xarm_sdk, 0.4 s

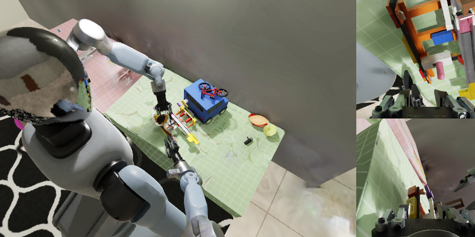R 358 25 64, 40 91 -11, 41 -7 91, 41. L 404 61 125, -33 -56 -76, 86 -50 0, 37. Camera -15 -393 1122, 41 36 -84, 67 -75 0
right.set_servo_cartesian([358.3, 25.3, 63.8, 96.9, -23.9, 153.3])
right.set_gripper_position(341)
left.set_servo_cartesian([404.5, 60.6, 125.4, 179.8, 40.4, 59.6])
left.set_gripper_position(307)

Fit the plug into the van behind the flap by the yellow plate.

right.set_servo_cartesian([385.8, -20.8, 92.4, 96.6, -26.8, 149.2])
right.set_gripper_position(345)
left.set_gripper_position(308)
